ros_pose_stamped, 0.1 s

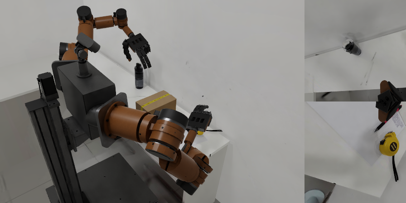R 569 -186 102, 28 23 -93, -95 18 -25, 150, tips -94 -45 167, -184 -207 115, -161 -231 111, -37 -90 43, -19 -109 35. L 489 415 374, 4 23 -97, 55 -82 -17, 151, tips -93 48 166, -183 207 115, -159 231 112, -37 90 42, -19 109 35. Camera -448 -1066 1190, 49 67 -56, 81 -59 0
right_pose: {position: {x: 0.5690, y: -0.1862, z: 0.1018}, orientation: {x: -0.641, y: 0.745, z: -0.005, w: 0.185}}
right_gripper: {position: 0.1500}
right_thumb: {thumb_x: -0.0940, thumb_y: -0.0453, thumb_z: 0.1672}
right_index: {index_x: -0.1840, index_y: -0.2068, index_z: 0.1154}
right_middle: {middle_x: -0.1608, middle_y: -0.2311, middle_z: 0.1106}
right_ring: {ring_x: -0.0372, ring_y: -0.0904, ring_z: 0.0429}
right_little: {little_x: -0.0190, little_y: -0.1092, little_z: 0.0348}
left_pose: {position: {x: 0.4886, y: 0.4147, z: 0.3744}, orientation: {x: -0.952, y: -0.284, z: -0.051, w: 0.106}}
left_gripper: {position: 0.1505}
left_thumb: {thumb_x: -0.0927, thumb_y: 0.0476, thumb_z: 0.1661}
left_index: {index_x: -0.1828, index_y: 0.2069, index_z: 0.1146}
left_middle: {middle_x: -0.1585, middle_y: 0.2308, middle_z: 0.1120}
left_ring: {ring_x: -0.0368, ring_y: 0.0904, ring_z: 0.0422}
left_little: {little_x: -0.0185, little_y: 0.1093, little_z: 0.0348}

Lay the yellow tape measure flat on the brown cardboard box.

right_pose: {position: {x: 0.5864, y: -0.1892, z: 0.0875}, orientation: {x: -0.662, y: 0.735, z: -0.029, w: 0.144}}
right_thumb: {thumb_x: -0.0941, thumb_y: -0.0456, thumb_z: 0.1670}
right_index: {index_x: -0.1835, index_y: -0.2064, index_z: 0.1159}
right_middle: {middle_x: -0.1607, middle_y: -0.2310, middle_z: 0.1107}
right_ring: {ring_x: -0.0373, ring_y: -0.0904, ring_z: 0.0428}
right_little: {little_x: -0.0192, little_y: -0.1093, little_z: 0.0343}
left_pose: {position: {x: 0.4887, y: 0.4147, z: 0.3744}, orientation: {x: -0.952, y: -0.284, z: -0.052, w: 0.106}}
left_gripper: {position: 0.1501}
left_thumb: {thumb_x: -0.0923, thumb_y: 0.0481, thumb_z: 0.1659}
left_index: {index_x: -0.1833, index_y: 0.2074, index_z: 0.1138}
left_middle: {middle_x: -0.1588, middle_y: 0.2310, middle_z: 0.1117}
left_ring: {ring_x: -0.0371, ring_y: 0.0907, ring_z: 0.0418}
left_little: {little_x: -0.0182, little_y: 0.1093, little_z: 0.0356}
